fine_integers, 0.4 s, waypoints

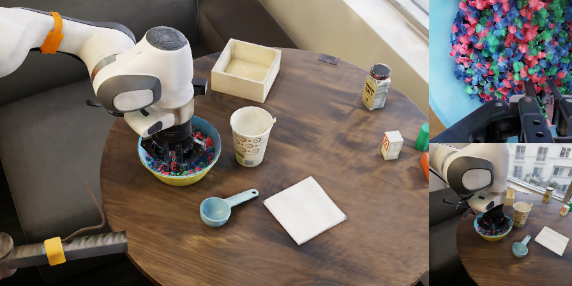R 543 -20 41, -1 0 -100, 90 -44 0, 13. Camera 333 -843 1066, 23 63 -75, 94 -34 0
54281,-2000,4135,26674,16594,-99,1320

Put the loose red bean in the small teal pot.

54377,-2061,3490,26667,16595,-80,1839
